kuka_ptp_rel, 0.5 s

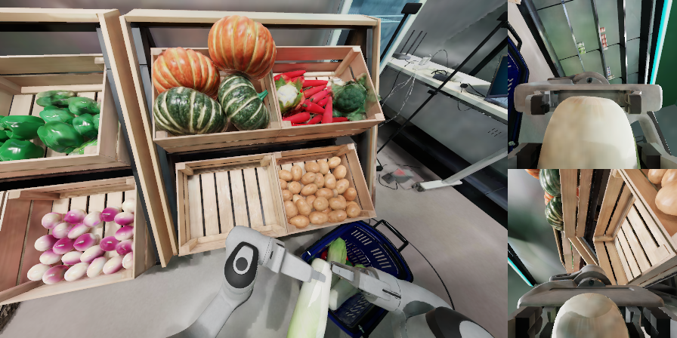R joints 14 -7 -17 -111 86 84 14, 508 -75 631, -6 100 0, 27 1 -96, 77. L joints -11 -15 -2 -121 -95 105 78, 473 -43 624, 5 -100 0, -28 -1 96, 69. Camera 357 120 1160, 58 25 -78, 43 -90 2

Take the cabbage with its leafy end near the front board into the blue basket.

R: PTP_REL {A1 0.65, A2 -0.44, A3 1.06, A4 -0.50, A5 0.46, A6 1.66, A7 0.00}
R: GRIP(78.0)
L: PTP_REL {A1 -0.03, A2 0.08, A3 0.01, A4 0.07, A5 -0.11, A6 -0.01, A7 -0.02}
L: GRIP(28.1)
